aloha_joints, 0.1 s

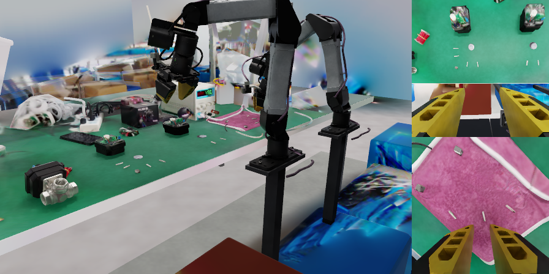R joints 2 103 64 -37 -14 -44, 361 -177 53, 21 25 -94, 74 -67 -1, 25. L joints 50 87 81 -72 16 47, 233 434 209, 36 -1 -93, 1 -100 2, 57. Camera -520 1098 407, 65 -69 -30, -73 -68 0
[0.871, 1.511, 1.420, -1.248, 0.288, 0.817, 0.61, 0.036, 1.805, 1.122, -0.654, -0.248, -0.769, 0.26]

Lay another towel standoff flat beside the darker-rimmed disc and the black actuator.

[0.871, 1.511, 1.420, -1.248, 0.288, 0.817, 0.60, 0.021, 1.849, 1.116, -0.607, -0.283, -0.900, 0.26]
